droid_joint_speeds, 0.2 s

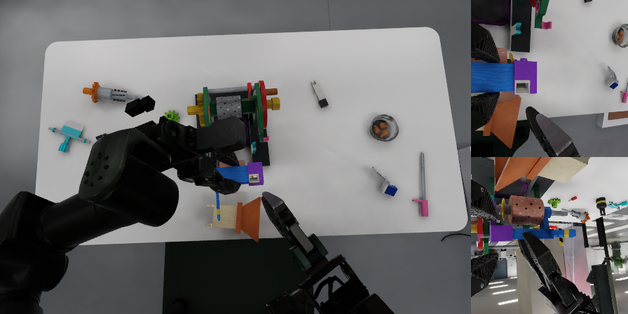R joints -28 -66 104 -146 50 55 -23, 311 -67 186, 82 55 -16, 19 1 98, 44. L joints -49 30 -53 -123 -3 81 -78, 361 -4 176, -14 -52 -84, -98 -4 19, 38. Camera 284 -8 867, 17 1 -99, -3 -100 -1

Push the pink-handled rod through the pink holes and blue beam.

[0.40, -0.06, -0.10, -0.18, -0.58, 0.11, -0.78, 0.53, -0.13, -0.07, -0.01, 0.45, 0.03, -0.33, -0.05, 0.74]
